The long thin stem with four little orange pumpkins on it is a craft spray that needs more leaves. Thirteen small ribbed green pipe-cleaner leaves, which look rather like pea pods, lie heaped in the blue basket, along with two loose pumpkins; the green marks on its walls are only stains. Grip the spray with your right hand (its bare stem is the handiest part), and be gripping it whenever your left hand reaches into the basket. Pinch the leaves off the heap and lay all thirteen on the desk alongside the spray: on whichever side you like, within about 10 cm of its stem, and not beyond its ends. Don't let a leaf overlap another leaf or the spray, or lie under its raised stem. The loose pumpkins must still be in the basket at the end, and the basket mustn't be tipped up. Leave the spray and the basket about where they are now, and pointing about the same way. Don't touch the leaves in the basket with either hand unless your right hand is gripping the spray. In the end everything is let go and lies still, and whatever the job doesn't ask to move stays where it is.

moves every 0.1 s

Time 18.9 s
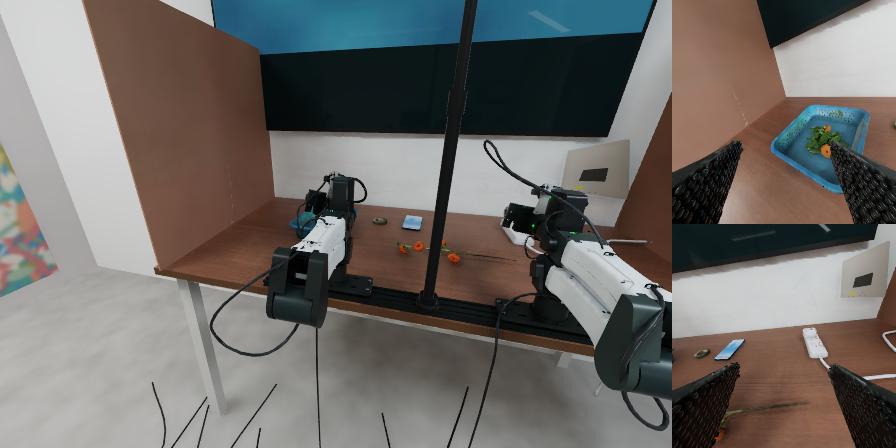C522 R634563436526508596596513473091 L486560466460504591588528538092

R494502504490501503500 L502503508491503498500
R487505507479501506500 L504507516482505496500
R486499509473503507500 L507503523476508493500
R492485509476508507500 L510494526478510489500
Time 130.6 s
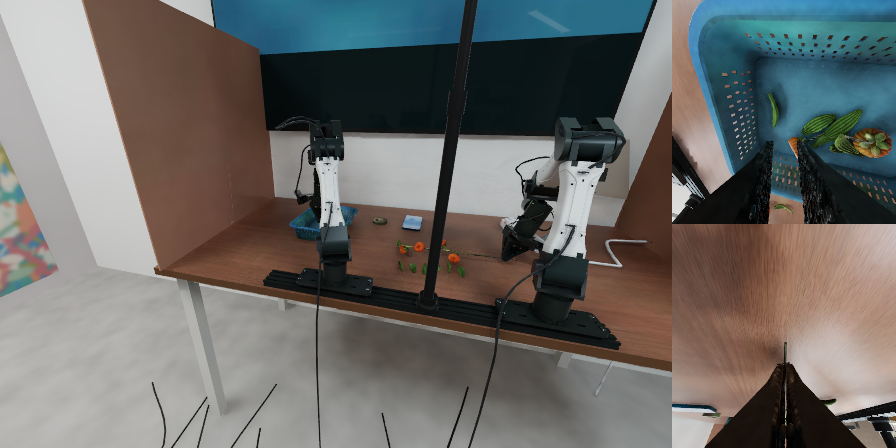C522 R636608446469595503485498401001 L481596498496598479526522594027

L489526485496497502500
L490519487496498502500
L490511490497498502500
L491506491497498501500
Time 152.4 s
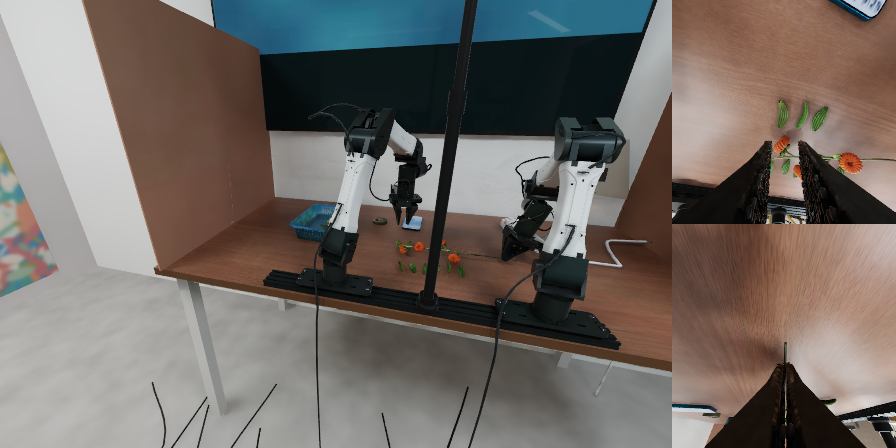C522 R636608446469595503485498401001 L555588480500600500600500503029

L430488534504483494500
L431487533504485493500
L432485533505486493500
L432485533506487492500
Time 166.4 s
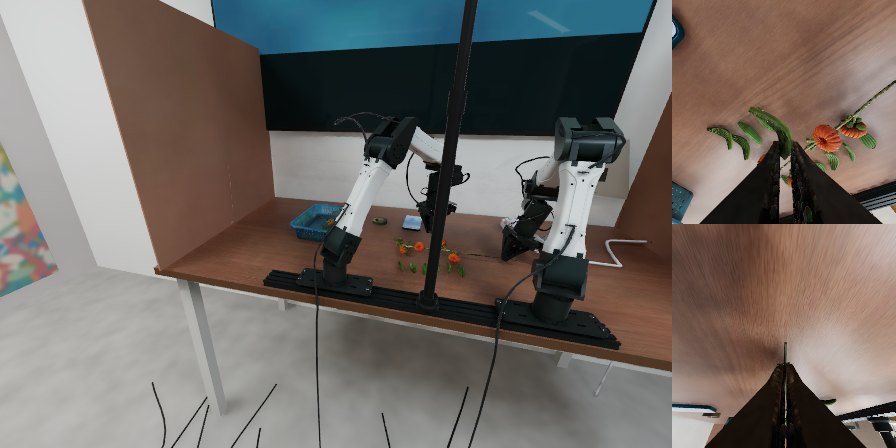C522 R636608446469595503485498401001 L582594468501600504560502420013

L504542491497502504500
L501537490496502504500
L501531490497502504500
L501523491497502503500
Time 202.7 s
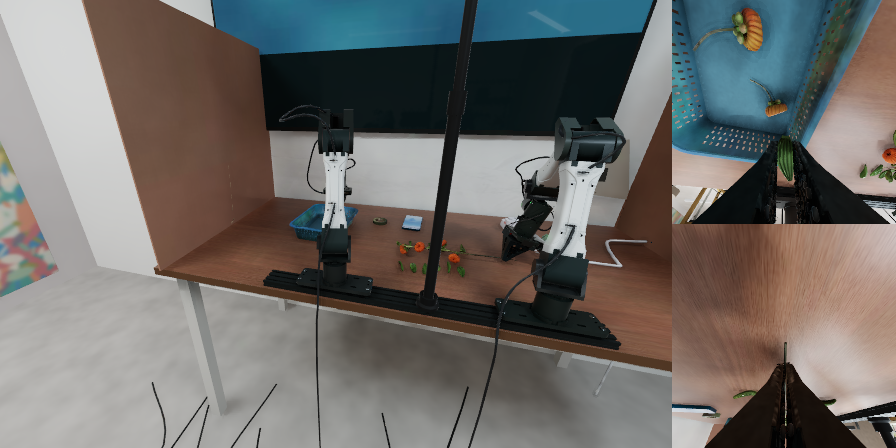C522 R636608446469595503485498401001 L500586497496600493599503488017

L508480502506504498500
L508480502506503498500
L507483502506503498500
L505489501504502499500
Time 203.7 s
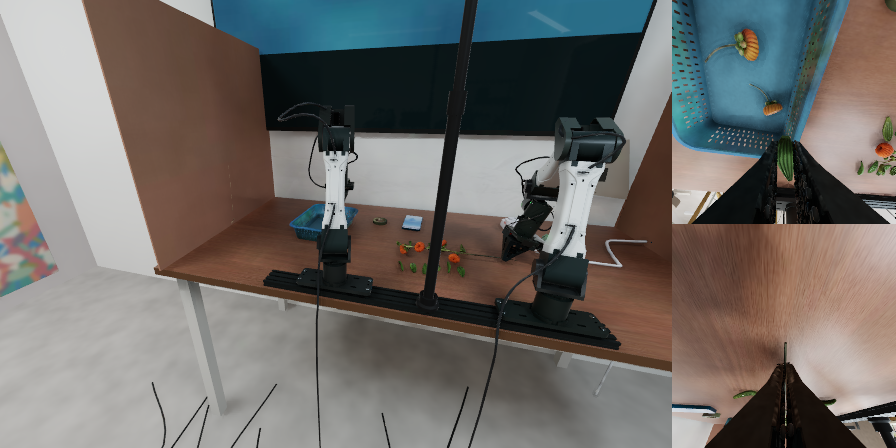C522 R636608446469595503485498401001 L502581497498600499599502484017

L524502494
L544503488
L556502485500498500500
L567500482501497500500
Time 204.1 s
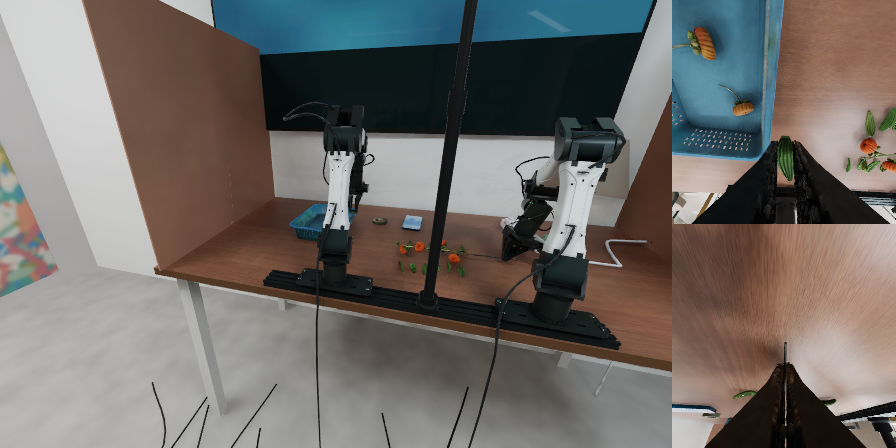C522 R636608446469595503485498401001 L518582494497600498598502478017

L571500482501496500500
L572501481501495500500
L573502483501493499500
L574502486501493499500
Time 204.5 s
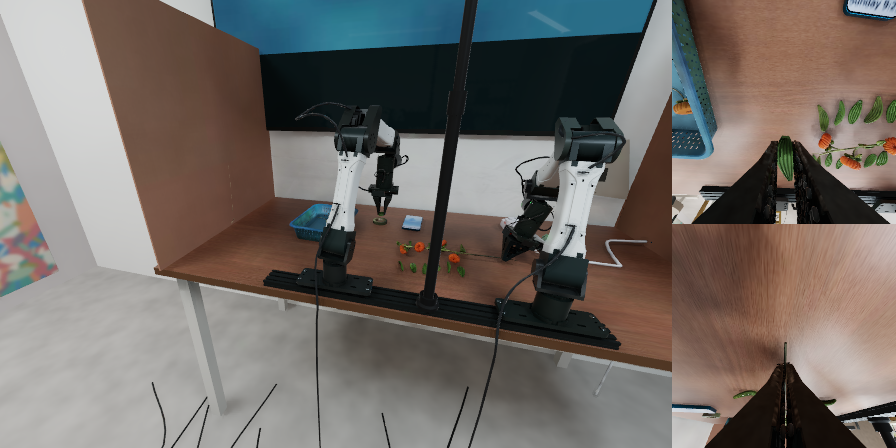C522 R636608446469595503485498401001 L544582486498600500597502474017

L575506487500493500500
L575509486499493501500
L575509485499493501500
L576509486499493501500
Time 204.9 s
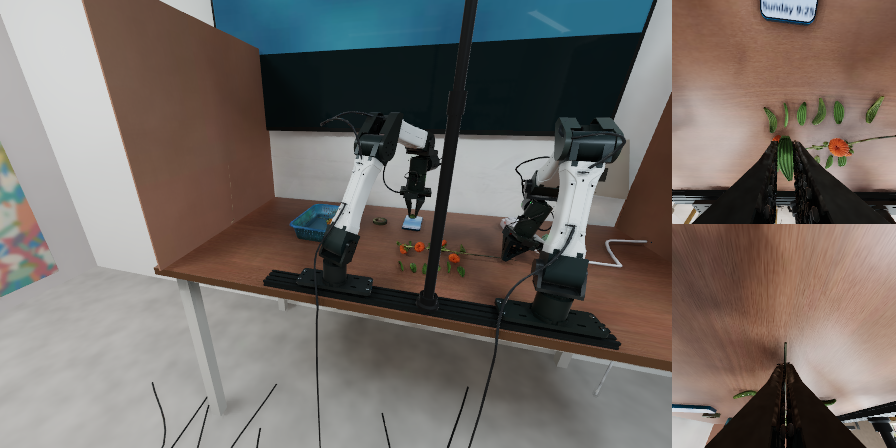C522 R636608446469595503485498401001 L571582480498600500596502473017

L576509486499493501500
L572516488502494498500
L568522489504494494500
L551534492503494495500
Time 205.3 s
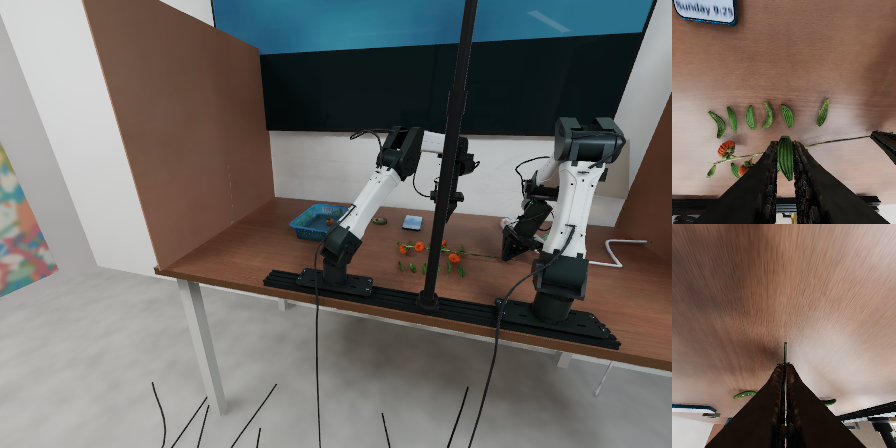C522 R636608446469595503485498401001 L595585474503600503596498473017

L538544495501495498500
L519551499499495503500
L508553502497496505500
L502546503497497506500
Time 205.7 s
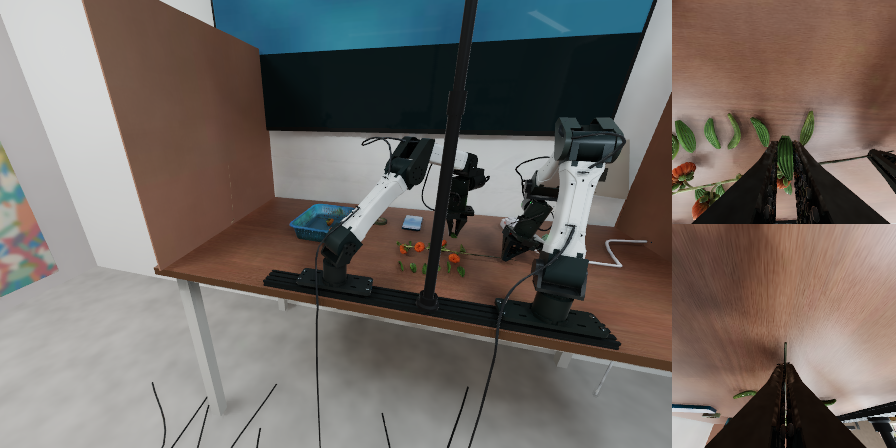C522 R636608446469595503485498401001 L603598472503600502597498475017

L499541502496497507500
L499533503497497506500
L501525504499498504500
L500516503500498503500
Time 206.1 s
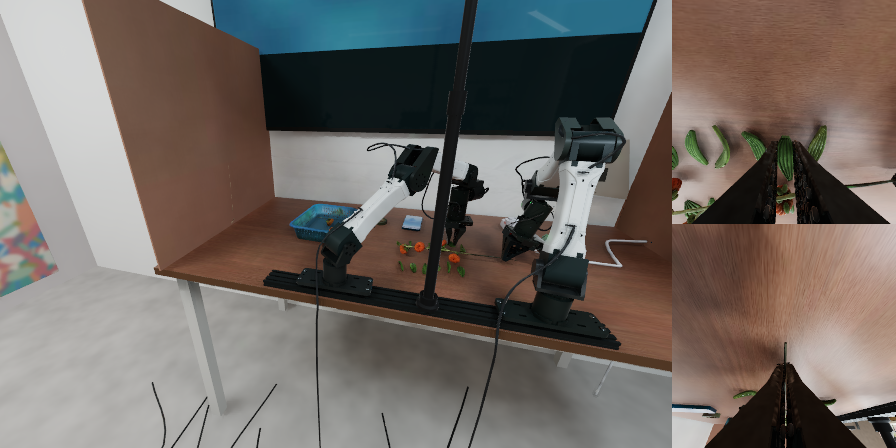C522 R636608446469595503485498401001 L602605472499600499597501475017

L500512503500498502500
L500511503
L500511503
L500511503500498502514
L500512503500498502510
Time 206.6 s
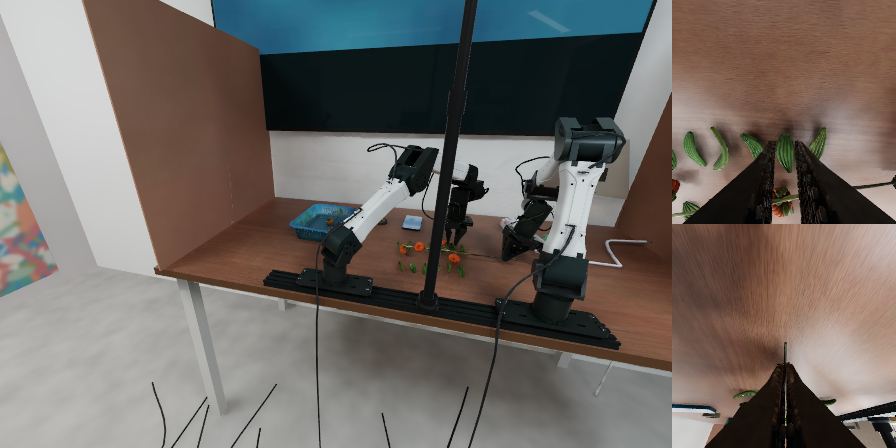C522 R636608446469595503485498401001 L603606473499600499597501476025

L499511502
L499507501
L500502502
L500499502
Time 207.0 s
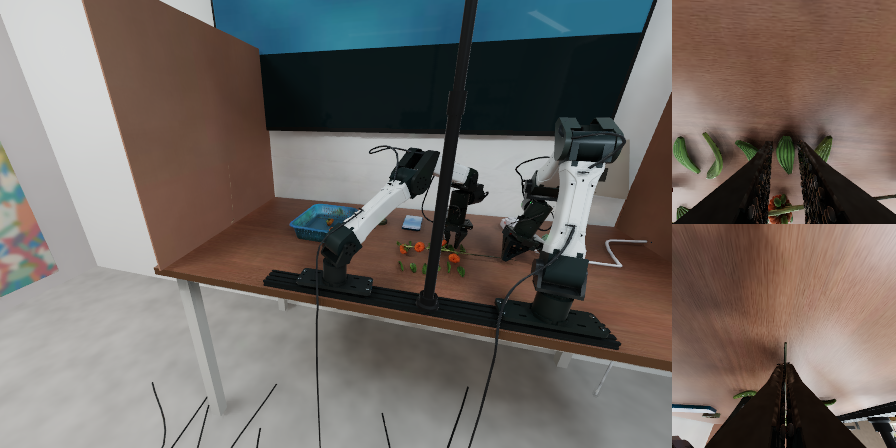C522 R636608446469595503485498401001 L603608473497600499597502477028

hold
hold
hold
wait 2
R500500500500500500535 L499493501501500499500
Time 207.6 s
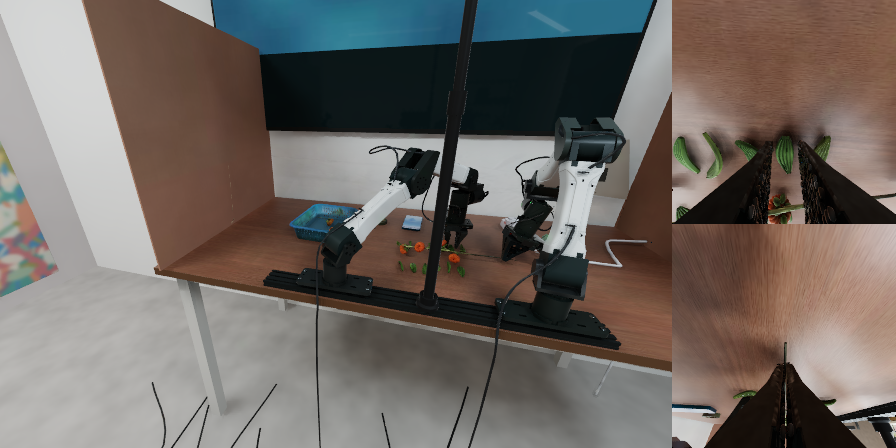C522 R636608446469595503485498401008 L603608473498600499597502477028

R500500500500500500535 L499486501502500498500
R500499500500500500519 L499468501504500496500
L499451501506499494500
R502493500 L493429494508498495500
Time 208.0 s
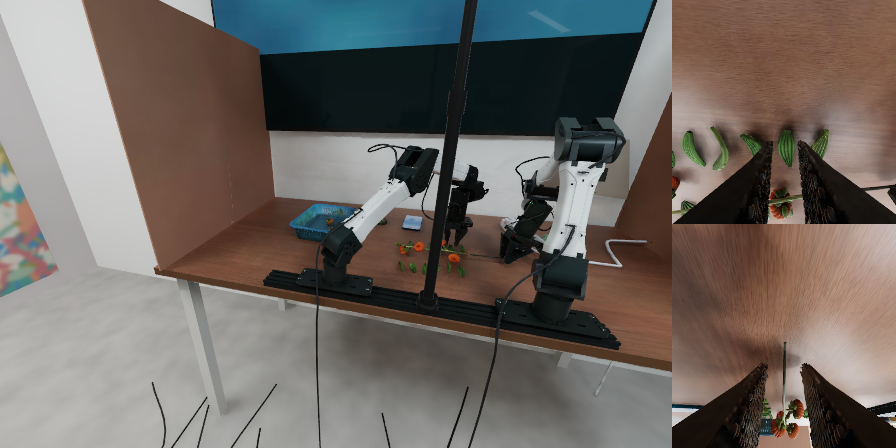C522 R636608446469595502485498401034 L602604473498600500597502478028

R504487500 L487414486509497498500
R510470501 L476423471511497499500
R518455504503500499500 L471437462513497497500
R525443506506500498500 L463451458513496497500
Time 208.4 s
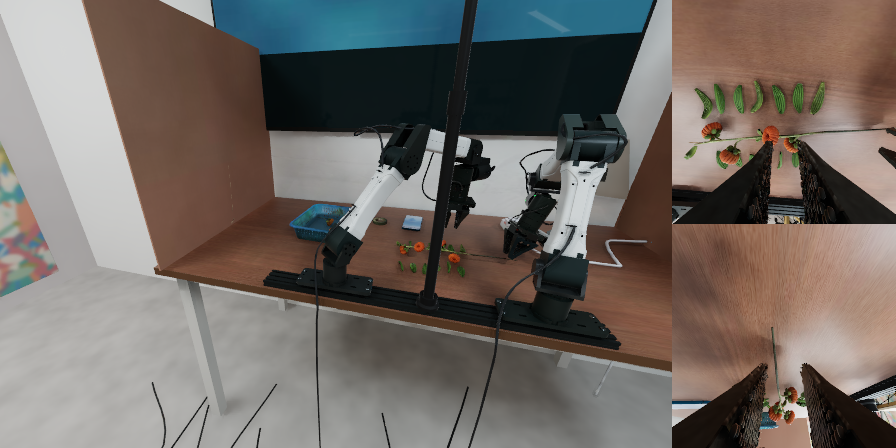C522 R637601443466594498485492401034 L594583462497600508598505479028

R527440505507499497500 L462460460512495497500
R524447504506498497500 L466470468511495497500
R522453503506498497500 L470476473510495497500
R518464502505498497500 L476480480508496497500
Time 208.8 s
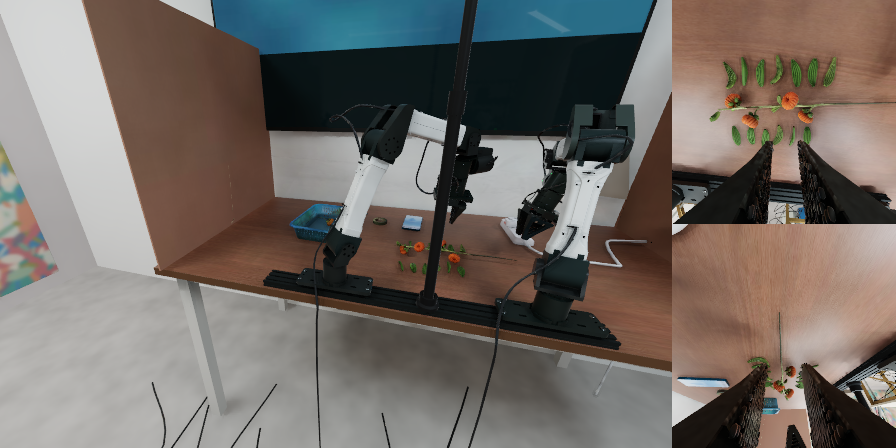C522 R643585443466594500485494401034 L584575450498598517598505482028

R516470501504499497500 L480482485507497497500
R512479501504499497500 L488487492505498497500
R509486501504499497500 L493491496504498498500
R506490501503499497500 L495493499503499498500
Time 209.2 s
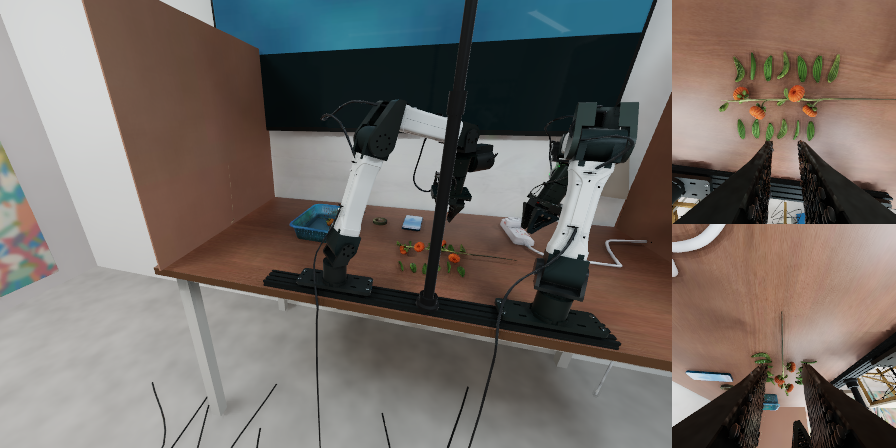C522 R645581444466594501485496401034 L581572448499598521599505485028

R505491501503499497500 L495494499503499498500
R506491501503500497500 L495494499
R505491501502500497500 L496493499
R505492501502500497500 L498493499
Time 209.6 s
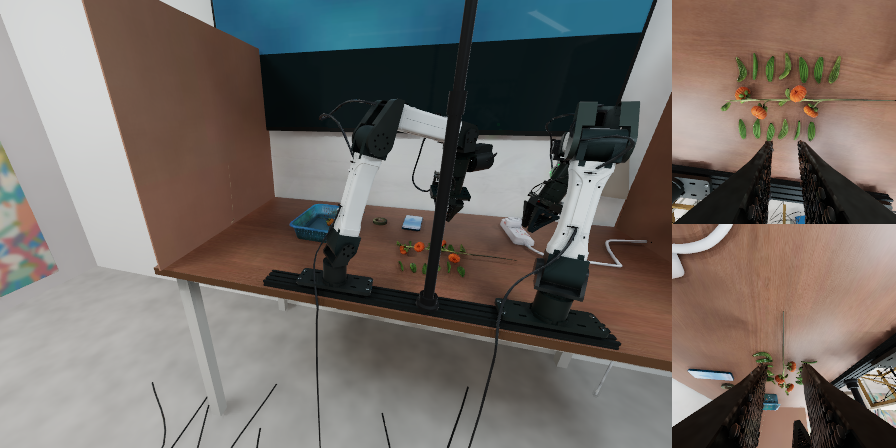C522 R646580444468595503485498401034 L580571447499597522599504485028

R504495500 L499495500
R503498499
hold
hold
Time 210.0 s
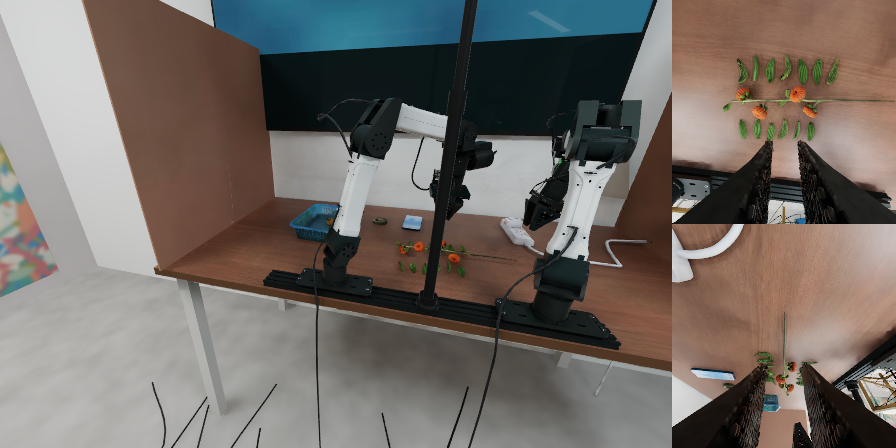C522 R647579444469595503485499401034 L580570447500597523599503485028

hold
hold
hold
hold
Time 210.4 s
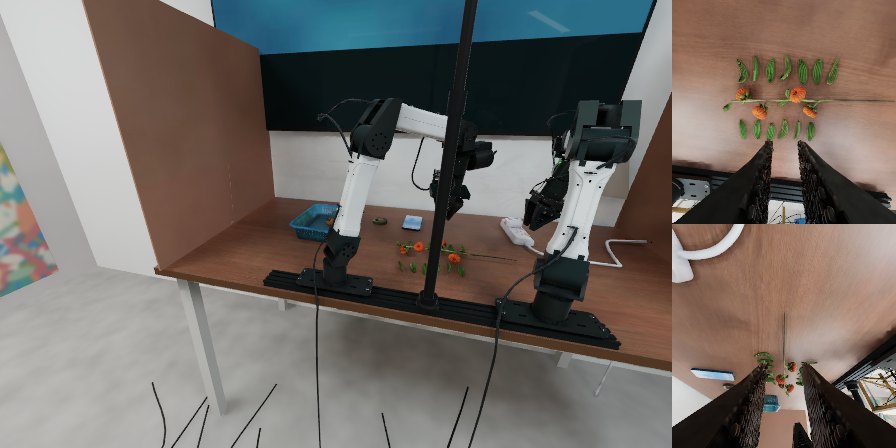C522 R647578444469595503485499401034 L580570447500597523599503485028

hold
hold
hold
hold
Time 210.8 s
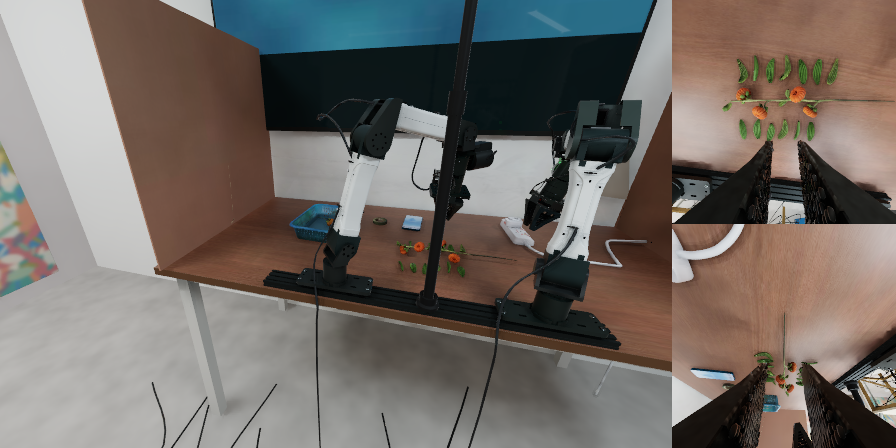C522 R647578444469595503485499401034 L580570447500597523599503485028

hold
hold
hold
hold
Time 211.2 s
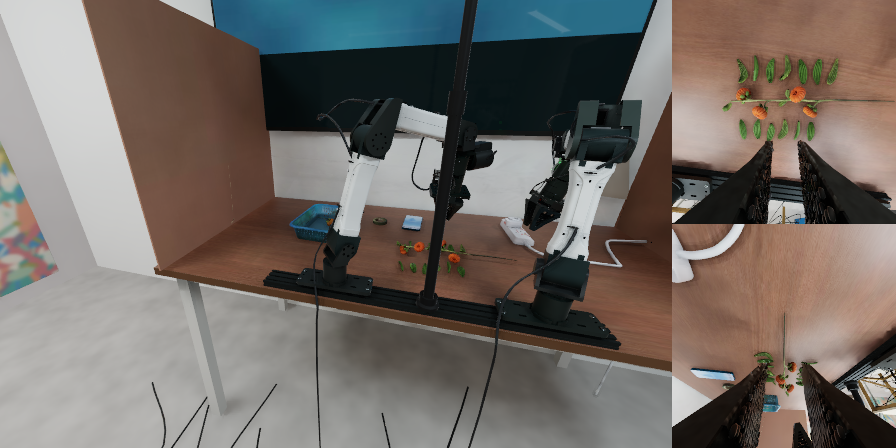C522 R647578444469595503485499401034 L580570447500597523599503485028

done
